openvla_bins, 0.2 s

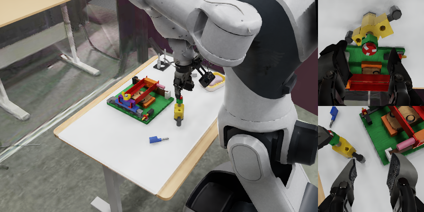R 101 -150 1321, -68 73 -6, -50 -41 76, 46. L 95 -55 1221, 3 77 64, -54 55 -64, 54. Camera 883, 0 -77 -64

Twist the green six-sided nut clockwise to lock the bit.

121 130 129 118 156 122 98 128 128 128 128 128 128 116
